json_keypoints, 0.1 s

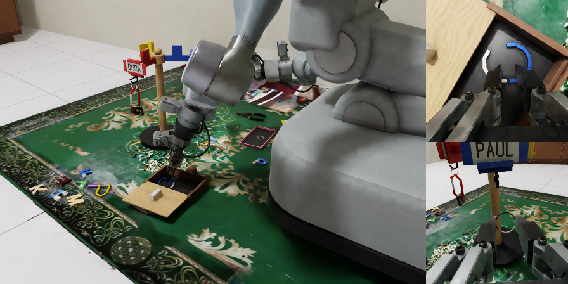R 385 -71 234, 86 49 -17, 49 -87 0, 23. L 334 253 31, 28 20 -94, 61 -80 1, 16. Camera -365 993 696, 51 -71 -48, -81 -58 -1
{"right": {"points": [282.2, -129.6, 253.9, 374.5, -52.5, 233.9, 395.7, -89.9, 233.8]}, "left": {"points": [300.8, 228.8, 143.9, 345.0, 238.6, 31.3, 322.9, 267.5, 31.0]}}

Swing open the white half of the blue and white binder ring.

{"right": {"points": [292.8, -114.3, 265.5, 391.1, -46.0, 252.6, 401.1, -63.4, 252.6]}, "left": {"points": [302.8, 229.8, 149.4, 344.0, 241.2, 35.9, 320.8, 266.3, 35.2]}}
